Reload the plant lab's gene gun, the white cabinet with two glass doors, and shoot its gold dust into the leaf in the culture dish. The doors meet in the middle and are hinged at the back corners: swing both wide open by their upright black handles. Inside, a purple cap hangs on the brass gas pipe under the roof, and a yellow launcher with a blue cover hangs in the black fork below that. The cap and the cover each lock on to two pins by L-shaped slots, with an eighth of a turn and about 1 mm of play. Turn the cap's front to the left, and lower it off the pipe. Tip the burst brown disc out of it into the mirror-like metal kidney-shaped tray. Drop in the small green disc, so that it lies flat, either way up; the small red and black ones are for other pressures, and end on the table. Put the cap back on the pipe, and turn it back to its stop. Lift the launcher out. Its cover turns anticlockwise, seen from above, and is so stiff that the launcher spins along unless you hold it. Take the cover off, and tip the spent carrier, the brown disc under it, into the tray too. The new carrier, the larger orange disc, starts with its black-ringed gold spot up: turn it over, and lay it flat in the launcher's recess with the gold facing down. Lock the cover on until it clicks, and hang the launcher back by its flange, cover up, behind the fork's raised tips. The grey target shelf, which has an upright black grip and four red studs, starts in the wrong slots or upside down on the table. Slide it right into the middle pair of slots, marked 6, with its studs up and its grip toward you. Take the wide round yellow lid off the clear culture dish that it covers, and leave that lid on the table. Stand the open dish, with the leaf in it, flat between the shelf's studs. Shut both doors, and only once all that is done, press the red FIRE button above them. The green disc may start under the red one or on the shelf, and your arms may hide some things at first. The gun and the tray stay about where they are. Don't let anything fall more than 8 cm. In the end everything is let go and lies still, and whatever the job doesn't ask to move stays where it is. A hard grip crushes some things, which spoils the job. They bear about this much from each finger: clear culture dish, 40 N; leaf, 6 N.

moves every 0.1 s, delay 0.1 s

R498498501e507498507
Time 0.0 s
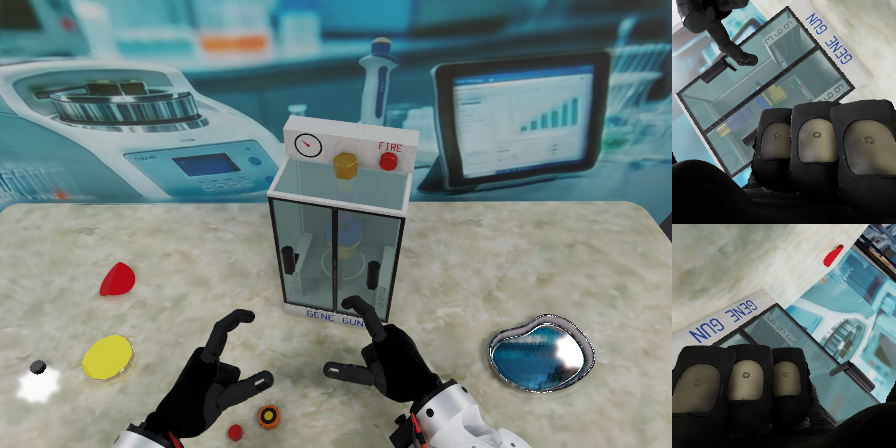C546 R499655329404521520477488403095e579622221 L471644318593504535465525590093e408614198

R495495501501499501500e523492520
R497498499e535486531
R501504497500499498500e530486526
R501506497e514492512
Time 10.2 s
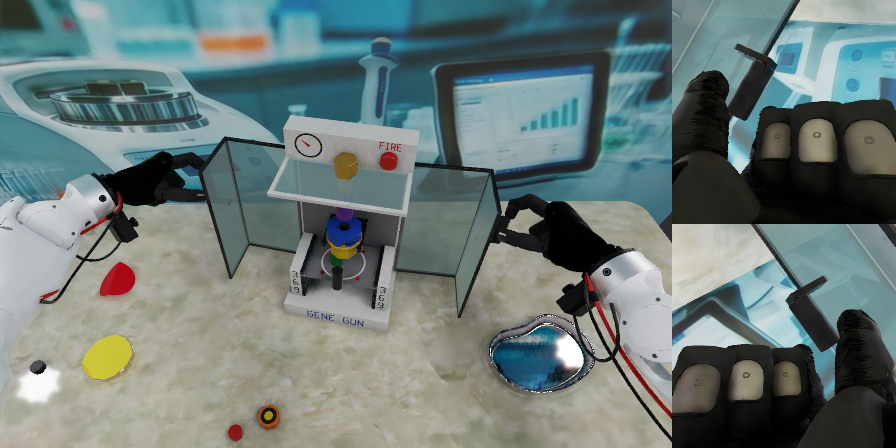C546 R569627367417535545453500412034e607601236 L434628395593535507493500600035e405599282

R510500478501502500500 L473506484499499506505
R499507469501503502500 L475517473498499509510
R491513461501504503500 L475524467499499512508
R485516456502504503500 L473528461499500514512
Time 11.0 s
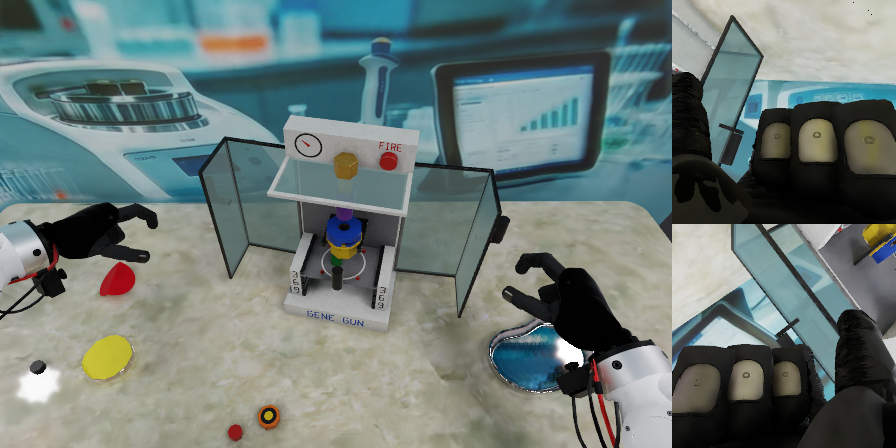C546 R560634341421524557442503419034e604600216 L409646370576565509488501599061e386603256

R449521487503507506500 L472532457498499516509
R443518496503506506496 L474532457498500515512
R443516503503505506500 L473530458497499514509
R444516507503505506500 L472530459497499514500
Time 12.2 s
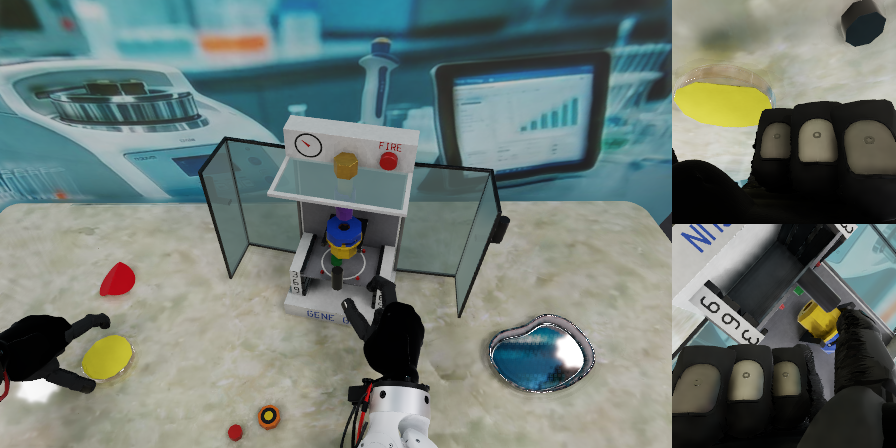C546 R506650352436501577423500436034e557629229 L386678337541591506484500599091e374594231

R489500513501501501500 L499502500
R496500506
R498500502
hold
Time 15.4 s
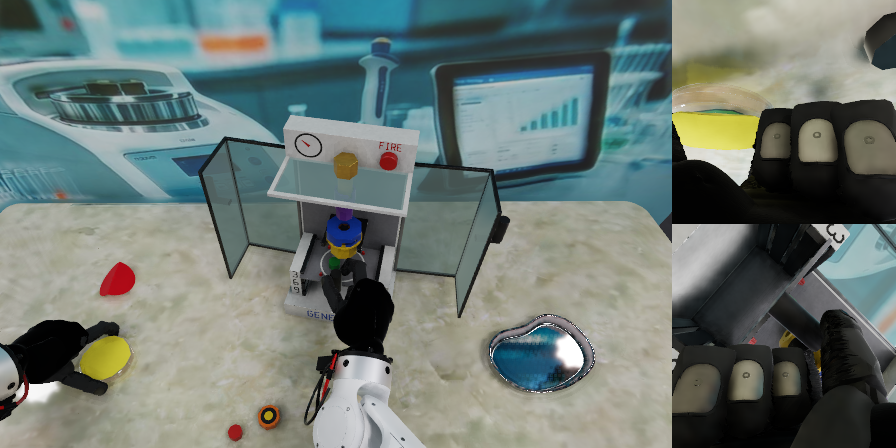C546 R496649359438500579421500438016e546629238 L388683338541591505483502599082e377599234

R495499478 L511481501
R495500476 L520489499
R494500473 L534496494
R494500472 L542498493
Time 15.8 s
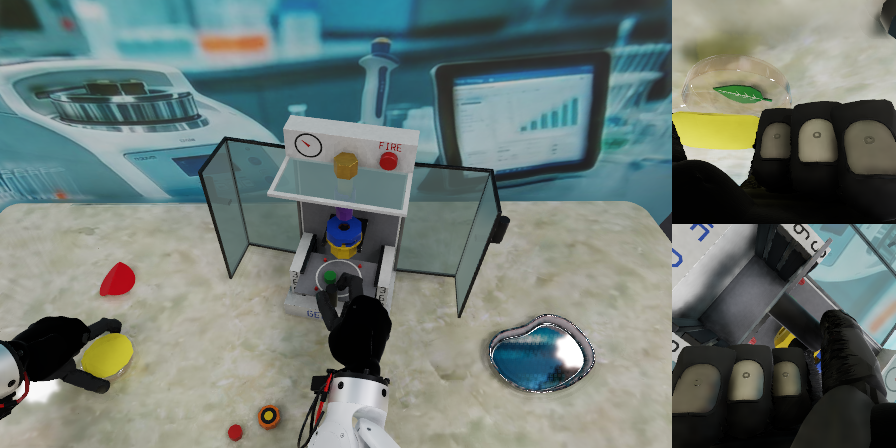C546 R494649350438499579421500438016e547629231 L394680336540591506483501599082e376597230

R494500471 L552499492
R494500470 L556499490
R497500472500493500490 L550500491
R499500474500487500490 L541500493
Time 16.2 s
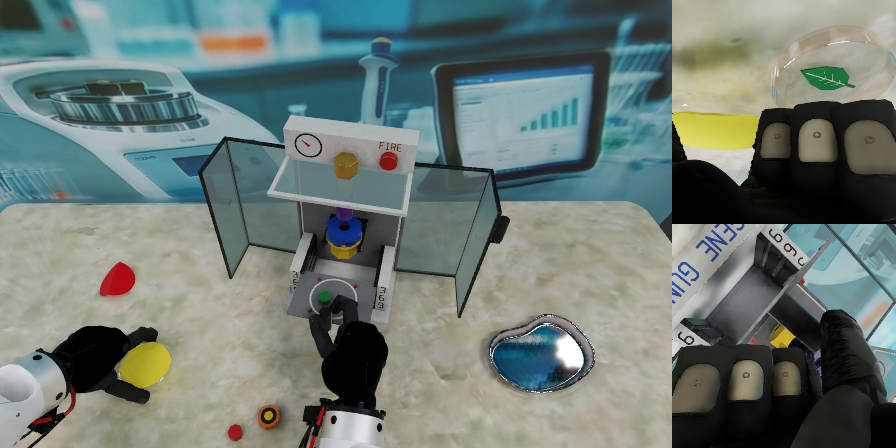C546 R492648339435499576424500435016e552629224 L413681332541591506483501599082e378599227

R505501479500483499490 L525504496
R506500481500481500490 L516509498
R509501483500481500490 L506510501
R510502484500481499490 L502507503
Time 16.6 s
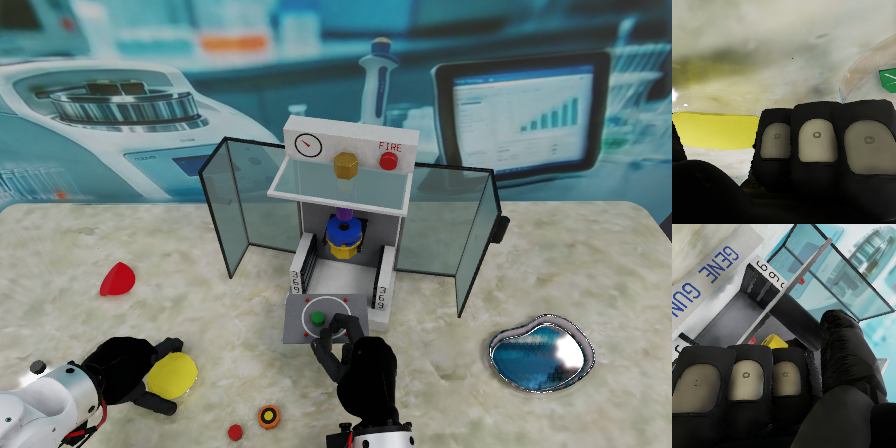C546 R493649331417499556444499417016e565627221 L420684331541591506484501599082e380602226

R512503486501480499490 L500504502501500500514
R500500500500500500490 L500500500500500500514
R500500500500500500490 L500500500500500500508
R495498493500494503490 L502497502
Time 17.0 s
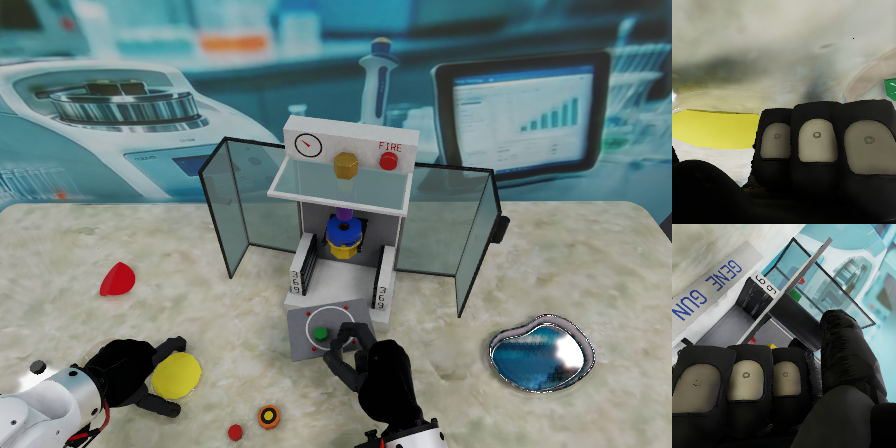C546 R494649327411498545455499411016e574624221 L420686330541591506484501599091e381603226

R506503498 L501497503
L501497503
L501497503
L502496503
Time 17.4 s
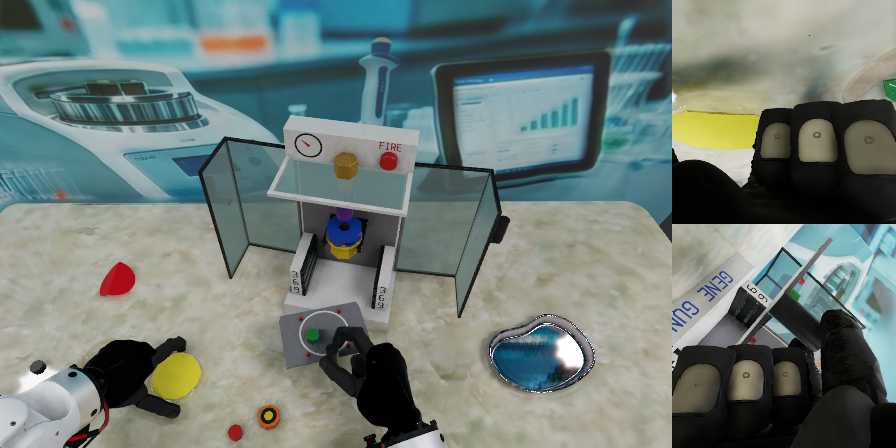C546 R495651327410499543457499410016e575624222 L420686330541591506484501599091e381603226

L502497503
L501498502
L501498501
hold
hold
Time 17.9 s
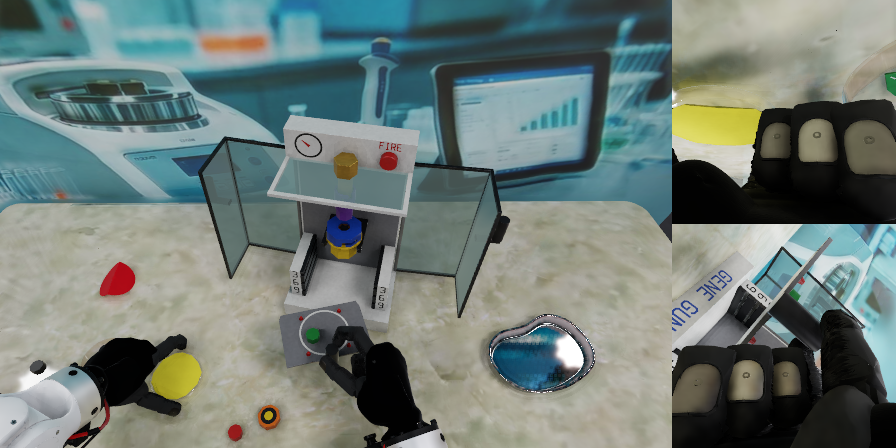C546 R495650327410499543457499410016e575624222 L420685330541591507484500599091e380603226

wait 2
R501501498500498499490 L499495500
R503501497500495499490 L499491500
R506502494500490500490 L501480500
R509503491500487500490 L503472499
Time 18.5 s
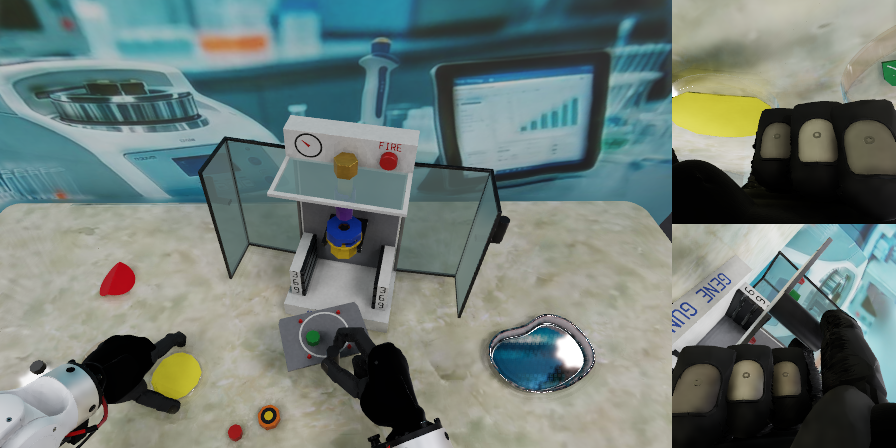C546 R496650325407498536464499407016e579622223 L420681330541591506484501599091e379601226

R512505490500485498490 L515468499501503499494
R513506490500483498490 L526468498501504497494
R514506490501482499490 L539469497500506496486
R513506490501482499490 L547469497500507495489
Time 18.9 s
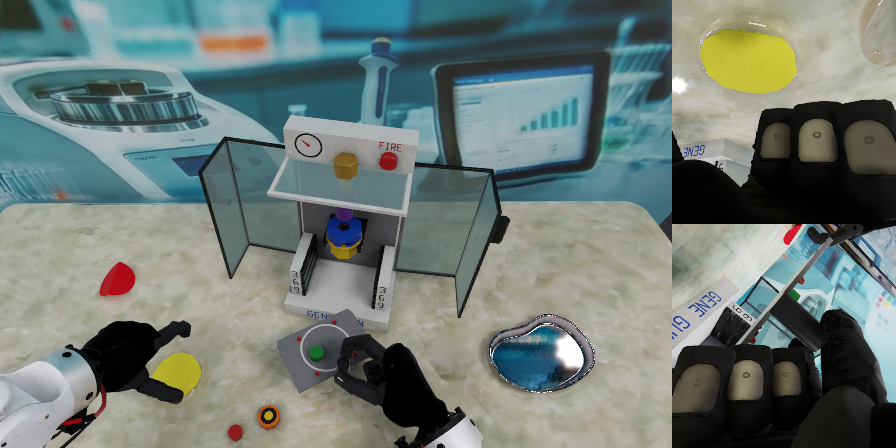C546 R501651320401498512488500401016e587619228 L429669329544589504489501599079e377598225

R512507490500484498490 L552468497501508495485
R511506491500485498490 L554469497501508494489
R508505493500489499490 L555470496501508494487
R506505496500493499490 L555472496501508494491
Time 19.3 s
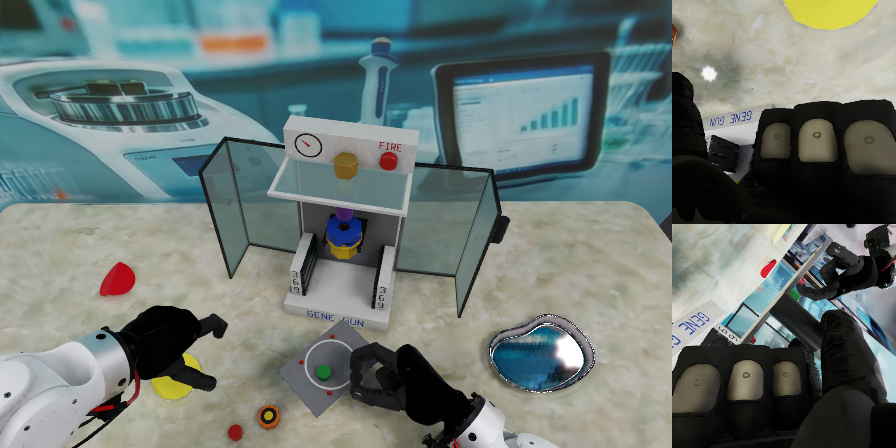C546 R505652317400499491509501400016e592616233 L450656328551586499500501600057e379601228

R502504498500497499490 L556475495501508494490
R501503500 L557478494501508495493
L557485492500508495495
L556490491500508494500
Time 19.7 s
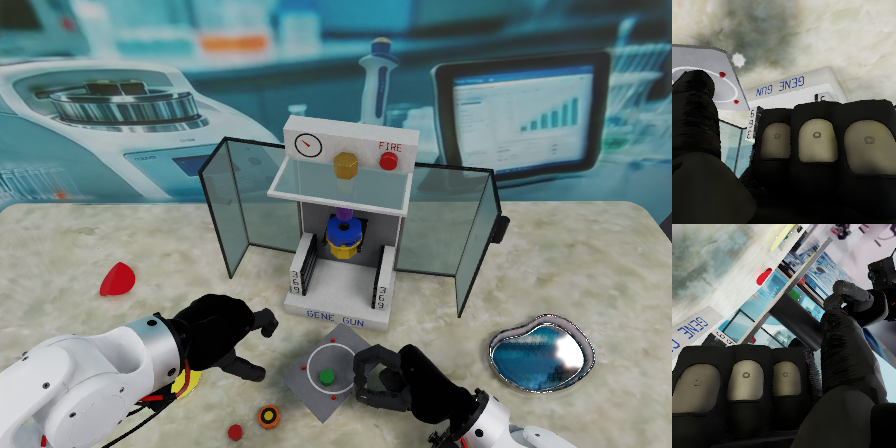C546 R505653316401500488512501401016e593615235 L473648325557582493511500599044e386609234

Re504497505 L547498491500506496500
Re504496505 L538503492500505497500
L524511495500503498500
L514516498
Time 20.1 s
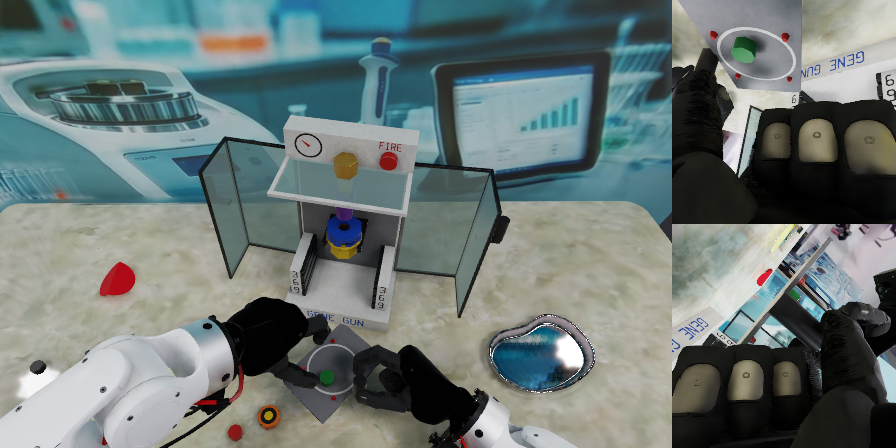C546 R505653316401500488512501401016e594614236 L489648322561579490518499598043e393615237

L507517498
L504514498
L501508499
L501504499
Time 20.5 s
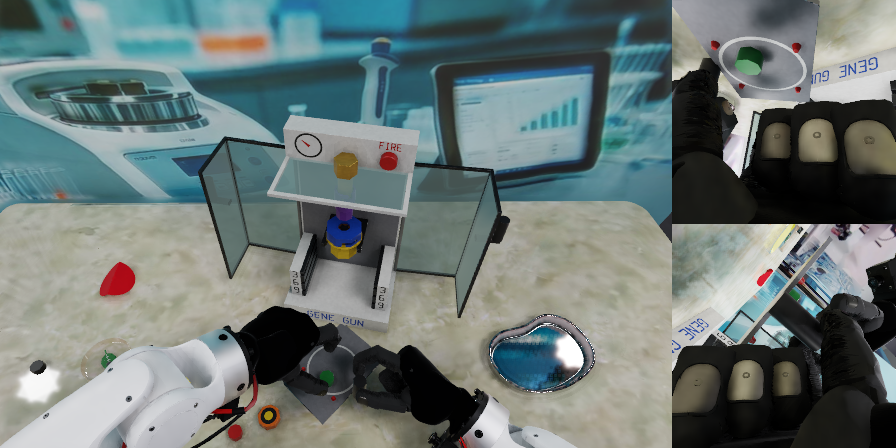C546 R505654316401500488512500401016e594614236 L491653322561579490518499598043e395616237

hold
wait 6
L500501500500503500500
L501502500500505500500
L500503501500509500500
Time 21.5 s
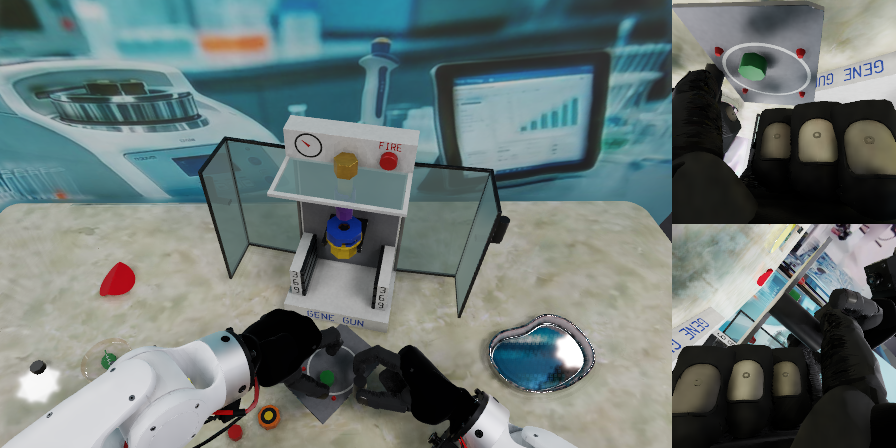C546 R505653316401500488512500401016e594614236 L492654321561579487522499598043e395616239

L500504500499513500500
L499505502500515501500
L500505503500516501500
L499507502500513501500
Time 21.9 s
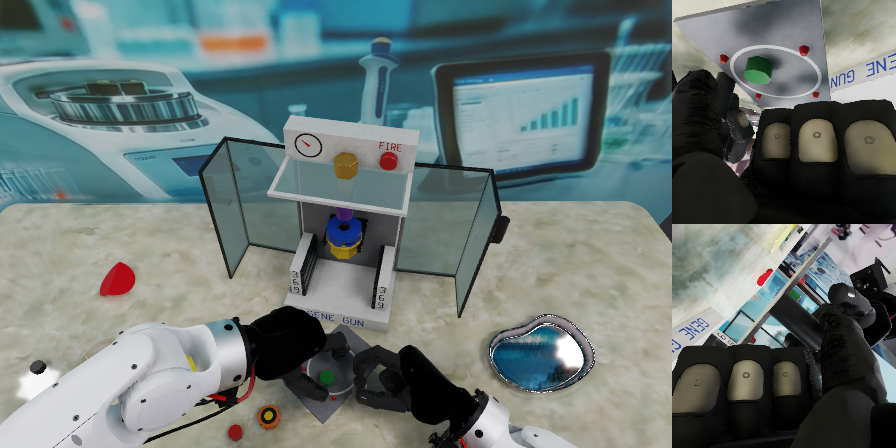C546 R505653316401500488512500401016e594614236 L493655321556578473543500590043e395615245

L499508503500508501500
L501508501499506500500
L501506501500505500500
L501506501
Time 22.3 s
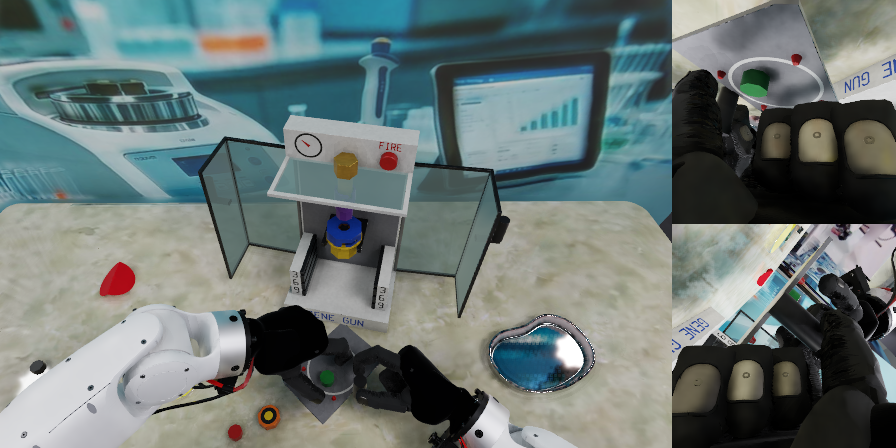C546 R505653316401500488512500401016e594614236 L493658321552579468553500585043e396615249

L501507500
L501506499
L500503500499500500465
L500501499499500500465
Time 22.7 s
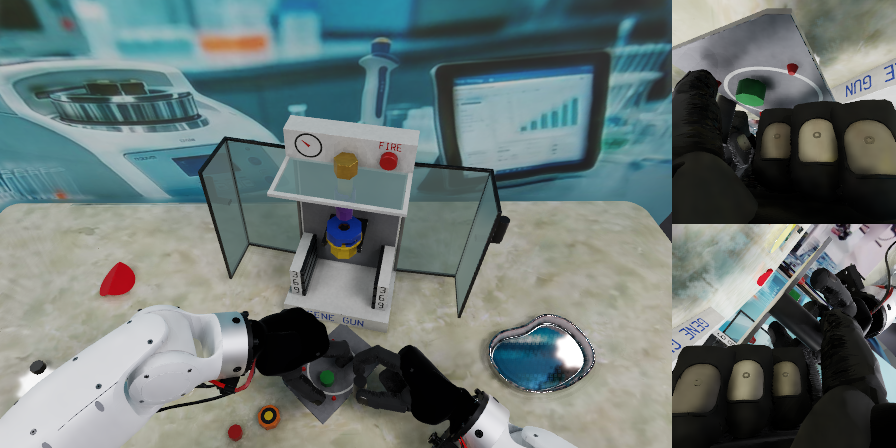C546 R505653316401500488512500401016e594614236 L493661321552579467553500585017e397615250

L500500500500500500492
L500500500500500500493
L500500500500500500493
hold
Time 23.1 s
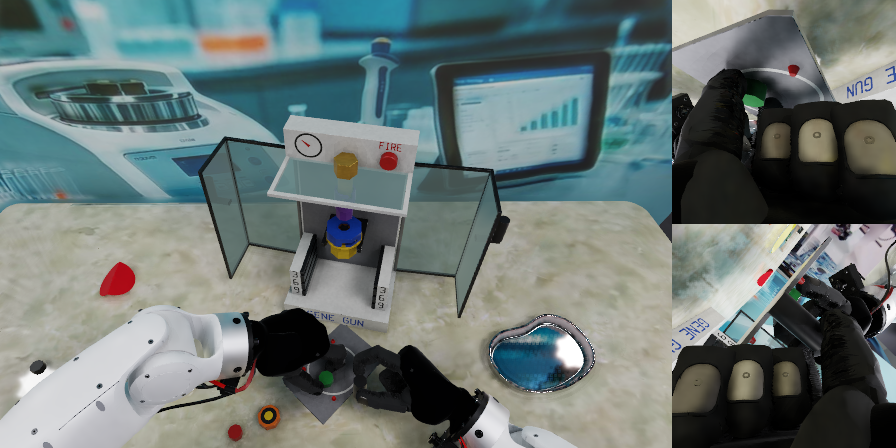C546 R505654316401500488512500401016e594614236 L493661321552579467553500585017e397615250

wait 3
L500495500
L500490500
L495486502500498500490
L489485505501496500490
L477492506501491500490
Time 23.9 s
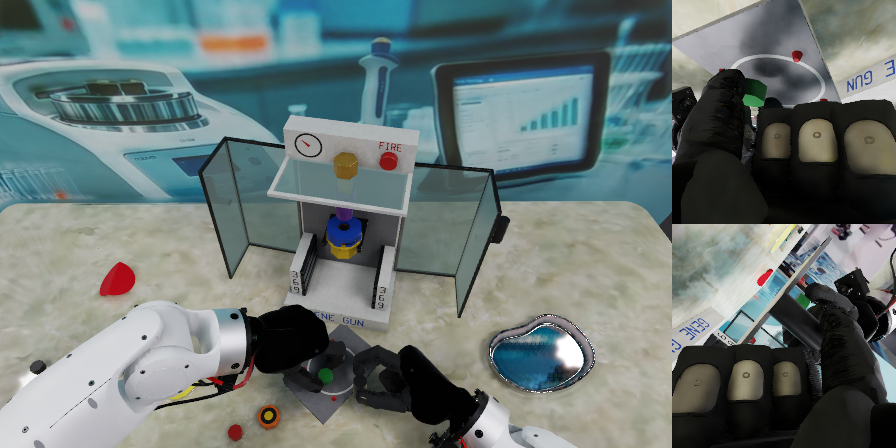C546 R505654316401500488512500401016e594614236 L491656322553579468551500586017e394614248

L467499506500487500490
L455505508499483500490
L448505511500480500490
L445514512500477500490
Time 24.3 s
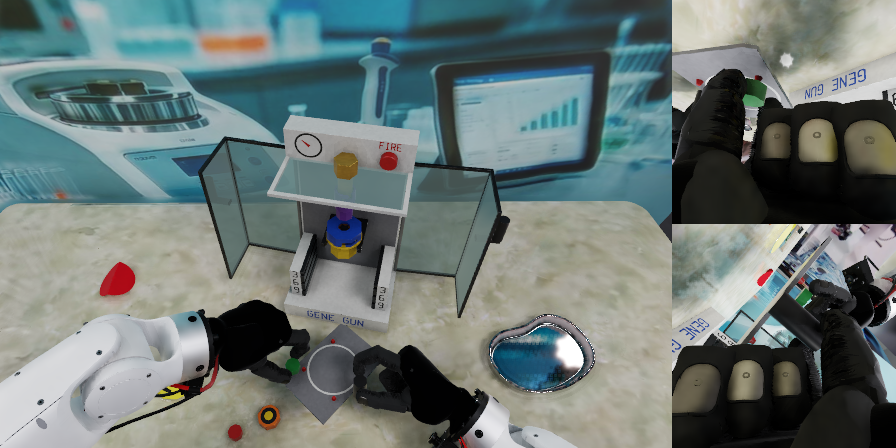C546 R505654316401500488512500401016e594614236 L474657326559579482530500596017e387610240

L447520512500477500490
L453531510499478500490
L458539511499478501490
L469539508499482501490
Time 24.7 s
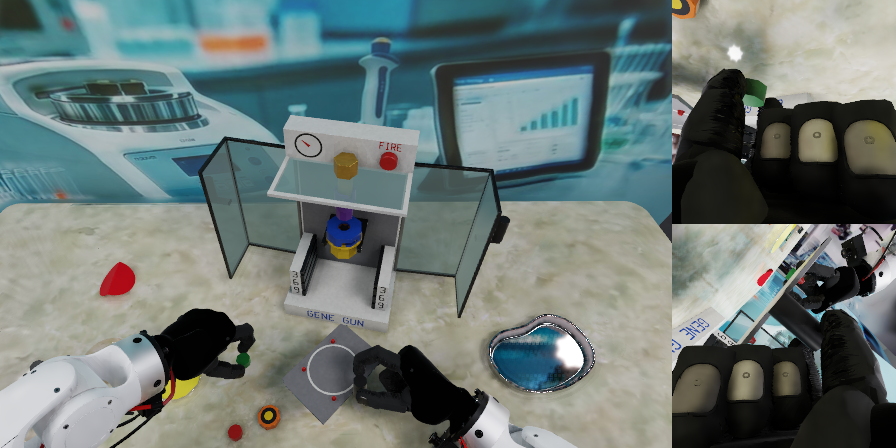C546 R505654316401500488512500401016e594614236 L455668331562579502497500600017e385608231

L477534505499486500490
L486526504499492500490
L493522501499496500490
L498514501
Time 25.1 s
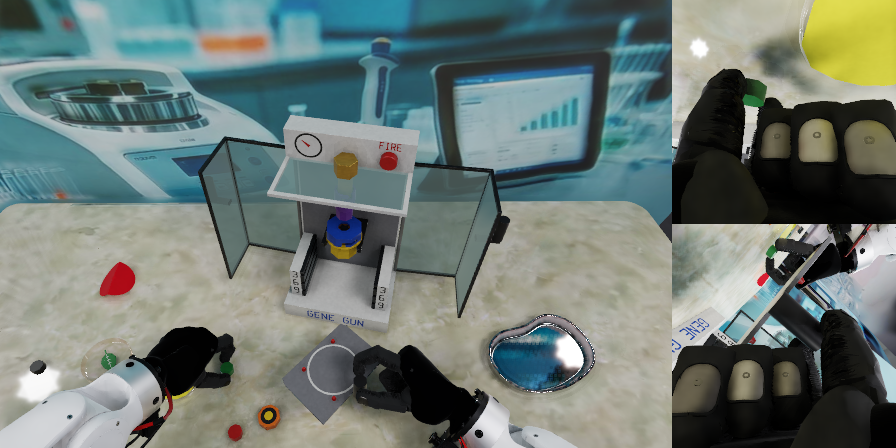C546 R505654316401500488512500401016e594614236 L449679333561579509484501599017e388611228

L500509500
L500503501500500500527
L500501500500500500527
L499501500500500500516
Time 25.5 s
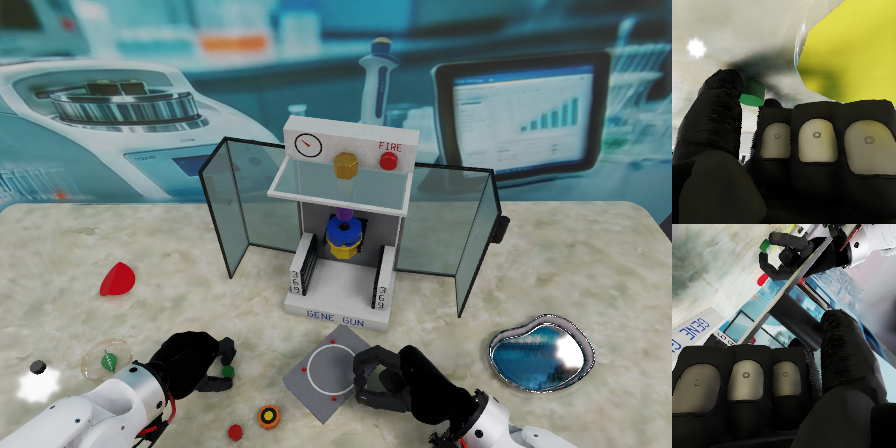C546 R505654316401500488512500401016e594614236 L449681333561579510484501599035e389612228

hold
hold
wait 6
L500496500
L500491500
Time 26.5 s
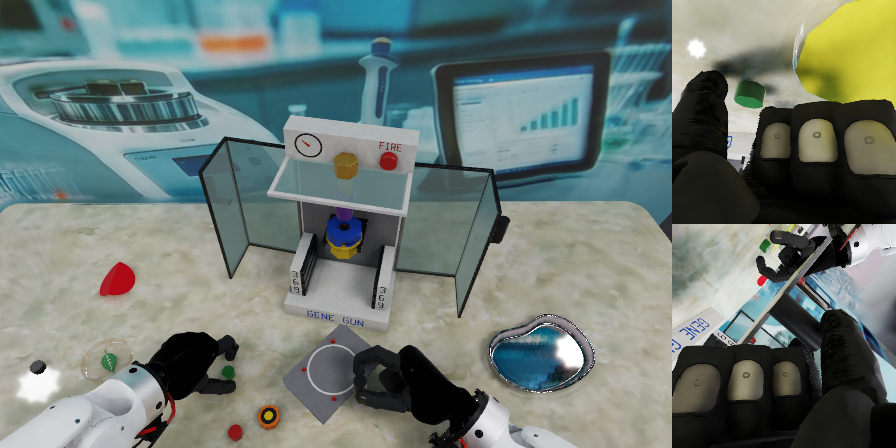C546 R505654316401500488512500401016e594614236 L449681333561579509484501599036e389612228

L499483500
L497478500
L490482501501501501505
L484488501500501502505
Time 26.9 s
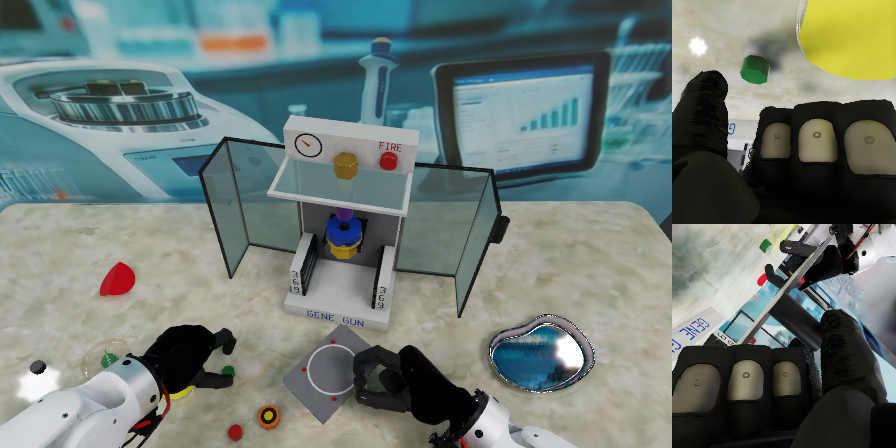C546 R505654316401500488512500401016e594614236 L448674333561579509484500599038e386609228

L471497501499501504510
L463501502500502504508
L452505502500501505513
L446507502499501506511
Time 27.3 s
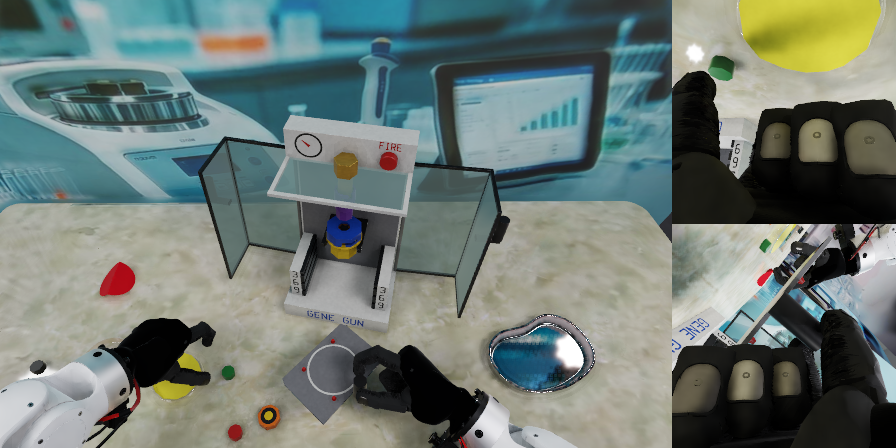C546 R505654316401500488512500401016e594614236 L434673334557582508487500599051e381603228

L443507503499501506515
L442506504499501506511
L442506504499501506514
L442505505499501506511
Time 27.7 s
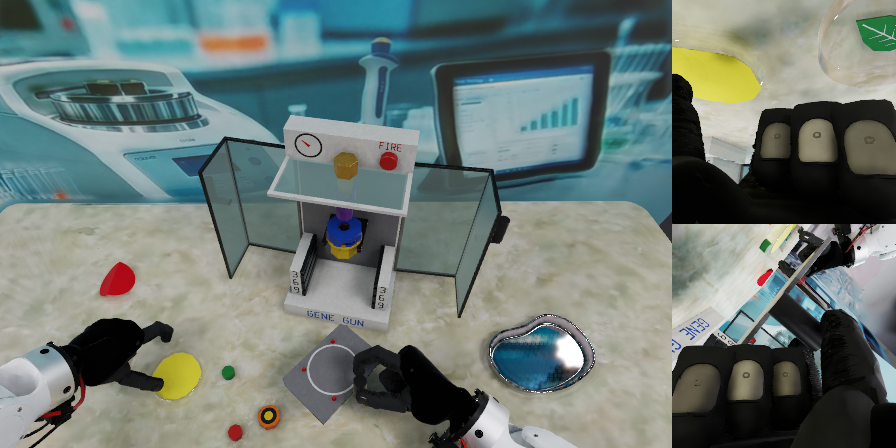C546 R505654316401500488512500401016e594614236 L412676335551586505490500600071e376597230

L444505504499501506506
L446504504500501506500
L457503504500501505500
L467503503499500504500
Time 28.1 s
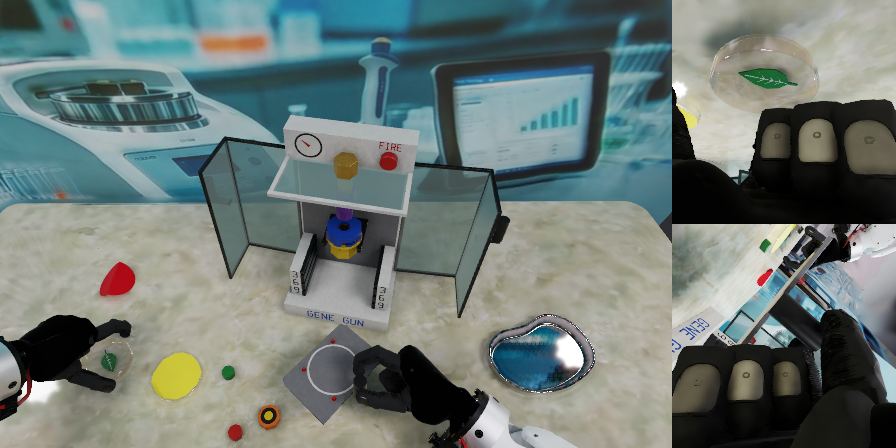C546 R505654316401500488512500401016e594614236 L392678336544590503492500600076e375595233

L477502502499500502515
L481501501500500502515
L489500501500500502507
L495500500
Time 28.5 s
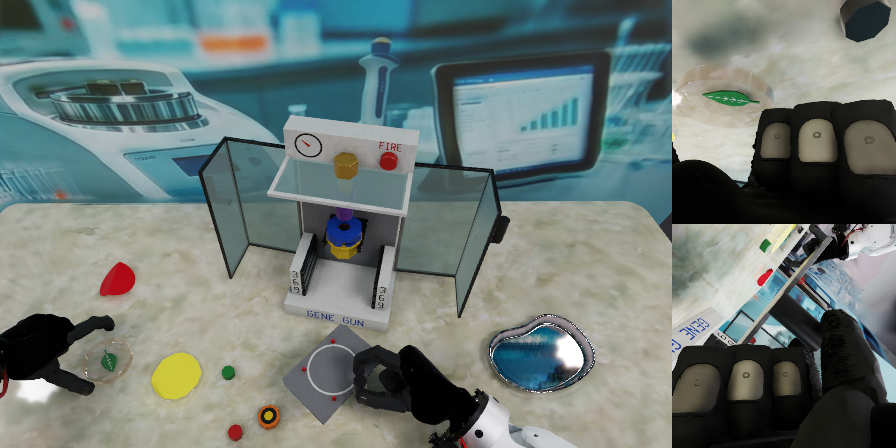C546 R505654316401500488512500401016e594614236 L386679337542591503493500600090e375595235

hold
hold
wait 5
L503502501
L505504503
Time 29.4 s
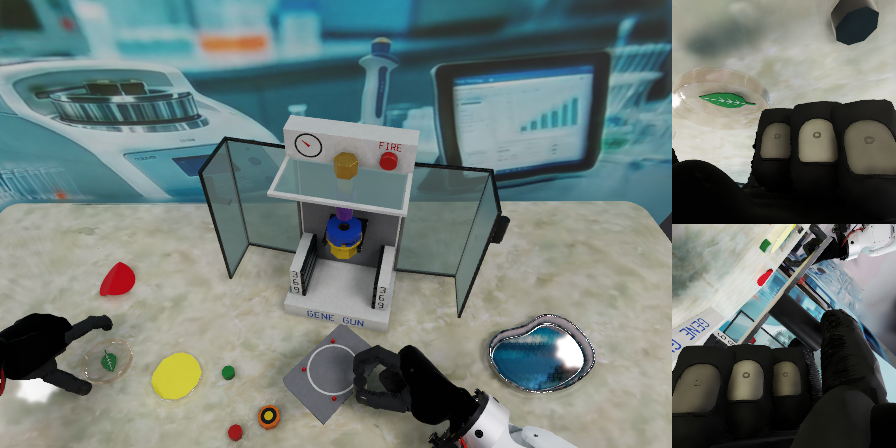C546 R505654316401500488512500401016e594614236 L385679337541591503493500600091e375595235

L506507503
L505509502
L504509502
L504507502
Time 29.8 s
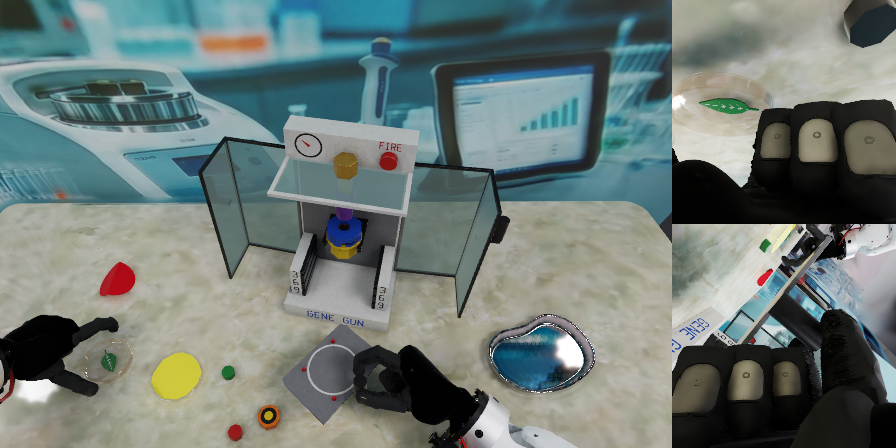C546 R505654316401500488512500401016e594614236 L387682338541591502493501600091e376597236

L503505502
L502506501
L501507501
L501506500
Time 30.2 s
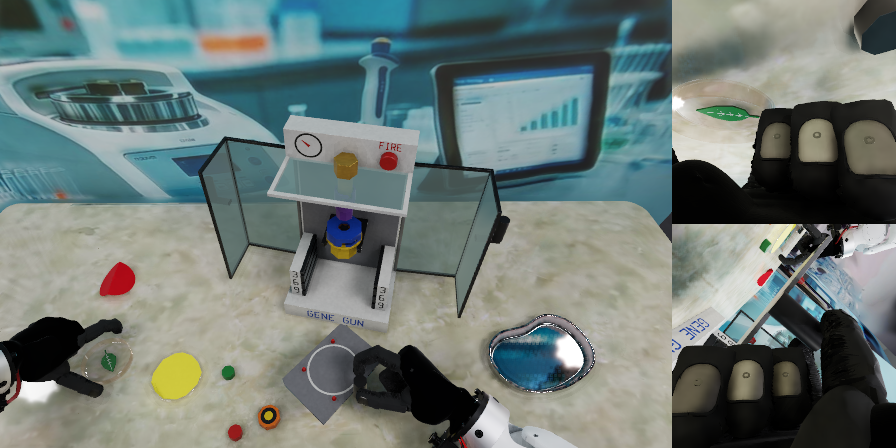C546 R505654316401500488512500401016e594614236 L387684338541591503493500600091e377598237

L502503500500500499470
L502501500500500499470
L501502500500499500488
L500503498500499500490
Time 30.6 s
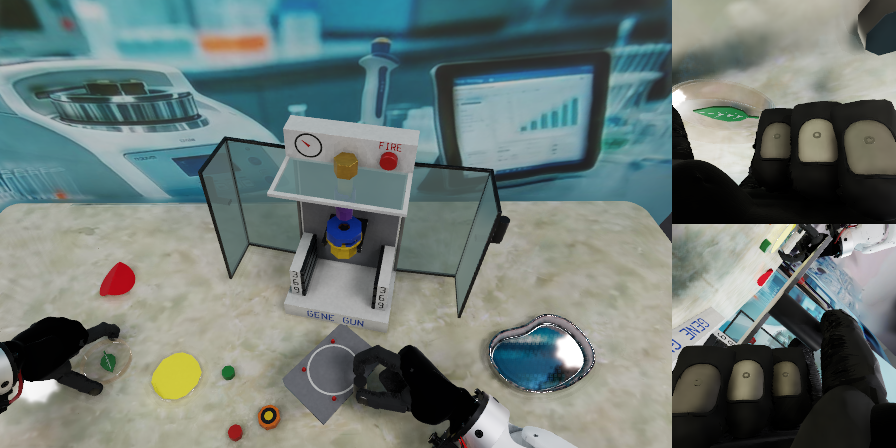C546 R505654316401500488512500401016e594614236 L388684339542591503493500600075e378599238

L500503498500500500490
L500503498499500500490
L500502498
L500502499
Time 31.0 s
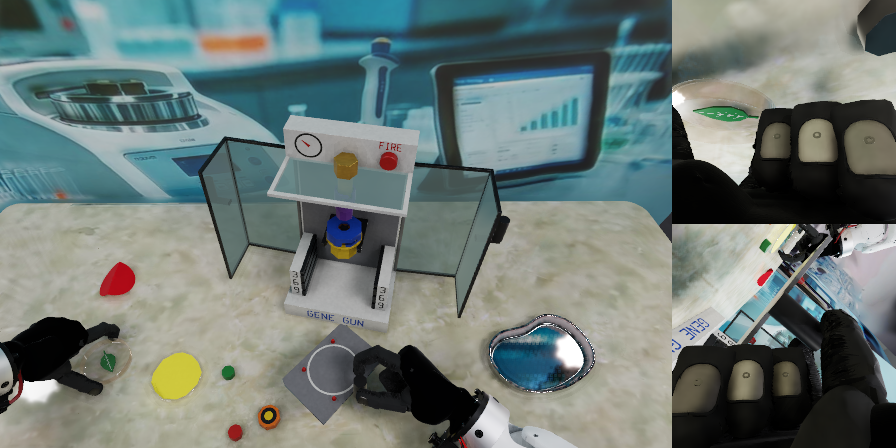C546 R505654316401500488512500401016e594614236 L388684339542591503493500600075e378599237

L500502498
L500502498
L500502498
L500503498
L500503498
L500502498
L500498498
L500494498
L501484499
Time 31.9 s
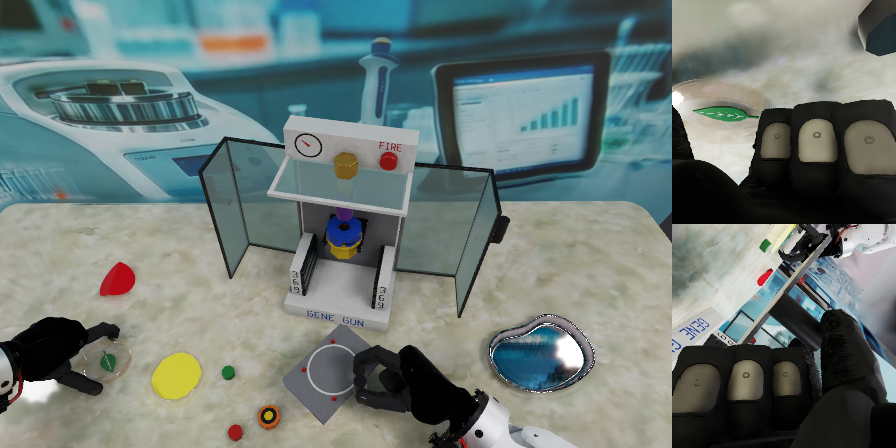C546 R505654316401500488512500401016e594614236 L388684338542591502493501600075e377598237

L502475501
L511472504502502500490
L520475504501503500490
L536479505501505499490
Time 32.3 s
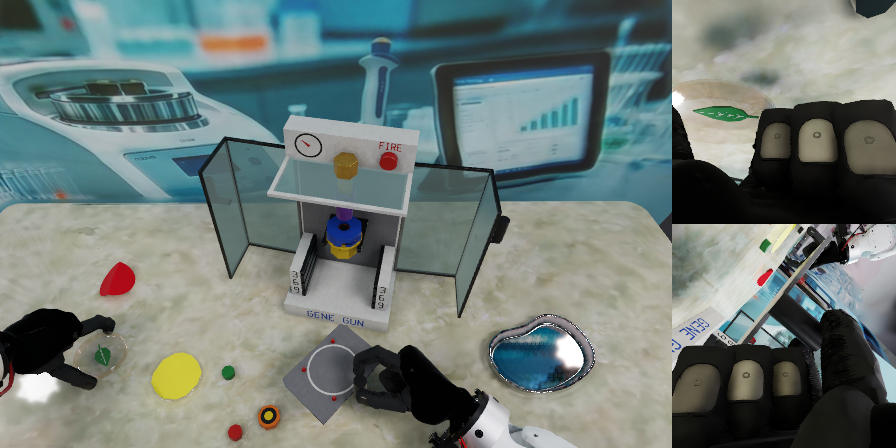C546 R505654316401500488512500401016e594614236 L391675338542591501494501600075e374594235

L546481507501507500490
L554483507501508499490
L558483509502508499490
L559483509502508499490
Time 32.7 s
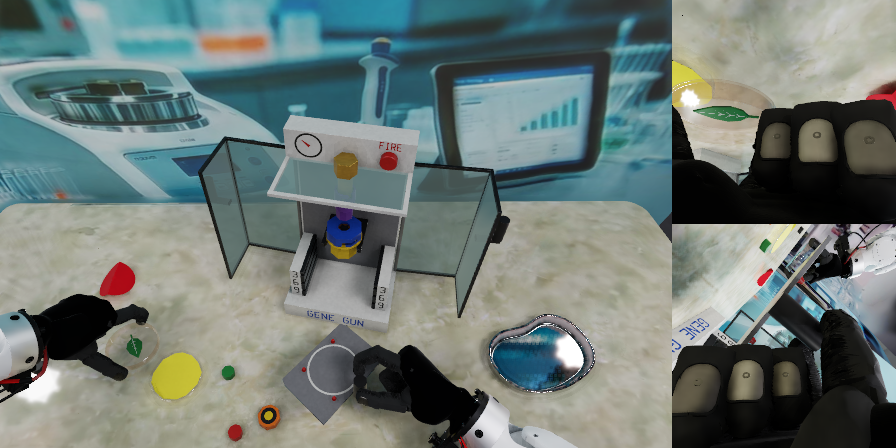C546 R505654316401500488512500401016e594614236 L410669340541591497504502600075e375595236

L559483509501509499490
L558483509501509499490
L558483509502508499490
L558483507502508499490
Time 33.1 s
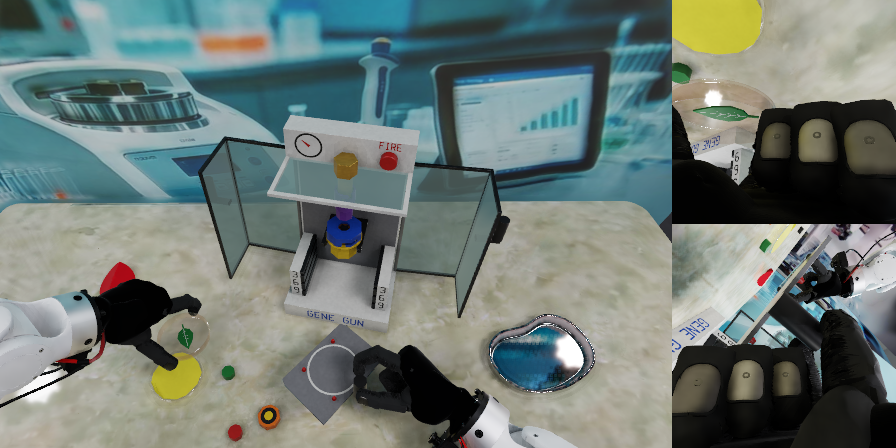C546 R505654316401500488512500401016e594614236 L433664343540591492515502599075e379601241

L558484506501509499490
L557485505501509499490
L557485503502509499490
L557488497501508499490
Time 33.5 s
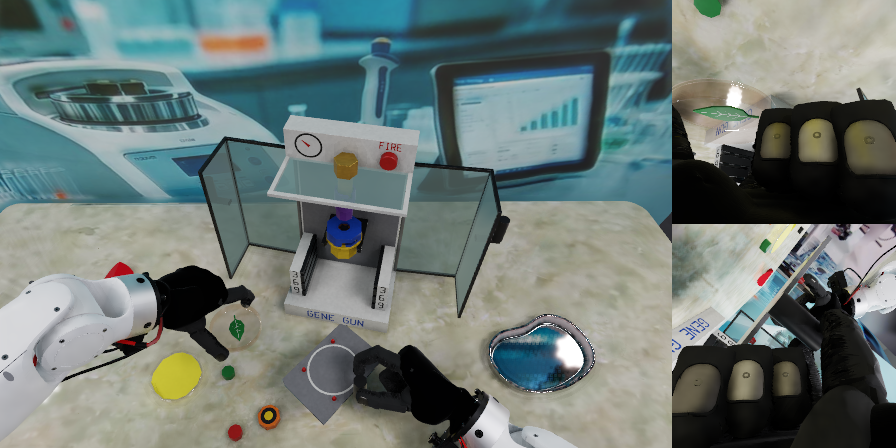C546 R505654316401500488512500401016e594614236 L455660344539591488527501596075e387607248

L557490493501508499490
L553495486501508499490
L548498482501508499490
L539500482501506500490
